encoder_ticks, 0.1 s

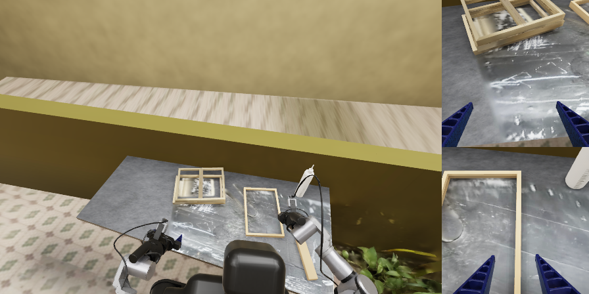R joints -35 -61 25 -110 -42 64 -51, 518 -275 122, 69 9 -71, 10 -99 -2, 51. L joints 25 36 26 -143 55 58 96, 345 313 154, 80 -22 -56, -28 -96 -1, 103. Camera -114 60 1245, 70 4 -71, 9 -100 3
1651,1358,2332,800,1574,2779,1472,51,2328,2461,2346,418,2678,2713,3145,103

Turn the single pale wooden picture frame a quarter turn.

1612,1372,2346,844,1550,2798,1449,51,2328,2461,2346,418,2678,2713,3145,103
